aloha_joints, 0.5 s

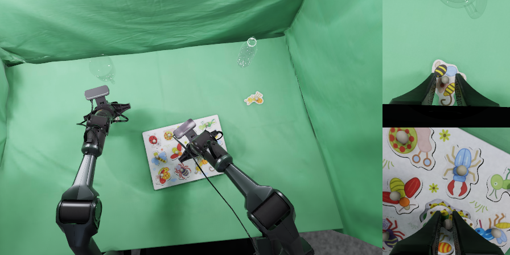R joints 34 126 -93 1 55 1, 372 -36 29, 9 7 -99, 54 -84 -1, 11. L joints -6 130 -99 15 39 -29, 544 269 38, 41 9 -91, 20 -98 -1, 28. Camera 251 -7 1037, 19 -2 -98, -10 -100 0
[-0.108, 2.263, -1.723, 0.260, 0.676, -0.508, 0.28, 0.591, 2.199, -1.628, 0.014, 0.962, 0.014, 0.11]

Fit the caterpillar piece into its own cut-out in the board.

[-0.108, 2.263, -1.723, 0.260, 0.676, -0.508, 0.28, 0.594, 2.200, -1.605, 0.025, 0.908, 0.011, 0.00]
